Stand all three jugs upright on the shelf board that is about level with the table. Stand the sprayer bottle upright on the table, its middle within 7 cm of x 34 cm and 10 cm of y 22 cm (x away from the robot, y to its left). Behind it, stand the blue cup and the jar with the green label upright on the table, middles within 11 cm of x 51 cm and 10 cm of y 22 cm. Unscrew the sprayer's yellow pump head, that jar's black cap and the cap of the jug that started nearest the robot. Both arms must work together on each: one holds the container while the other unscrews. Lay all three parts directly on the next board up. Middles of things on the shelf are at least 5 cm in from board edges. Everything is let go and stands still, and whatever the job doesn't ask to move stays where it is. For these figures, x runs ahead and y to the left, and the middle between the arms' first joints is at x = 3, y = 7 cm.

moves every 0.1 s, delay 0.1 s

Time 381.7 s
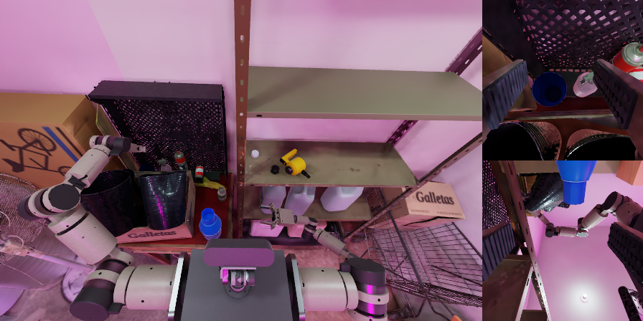C551 R529736352404473500500500400075e639747298 L369699424499580560600500501056e376626314

L493493503503498500500
L493493503503498499500
L493492503503497499500
L497496502502498499500
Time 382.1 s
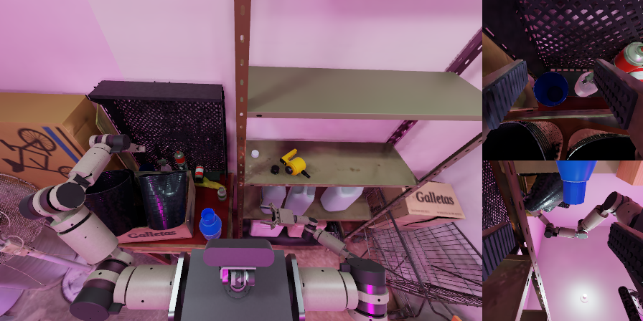C551 R529736352404473500500500400075e639747298 L367698425498580560600502502056e380626315

L500498501
hold
hold
hold
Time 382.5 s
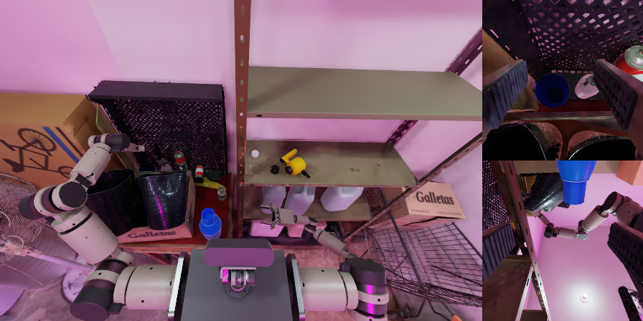C551 R529736352404473500500500400075e639747298 L367698425498579561600501503056e381625315

hold
L501512501498500500466
L502523501496500500466
L502536501493500500477
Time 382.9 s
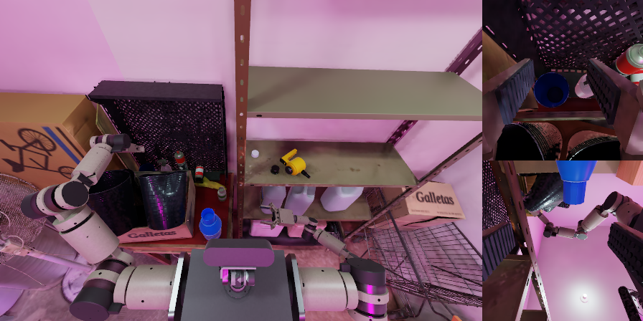C551 R529736352404473500500500400075e639747298 L367700425498580560600500503046e381626316

L502547502491500500495e489525522
L503549502491501500500e486529522
L504549502492501499500
L505547502494500500500
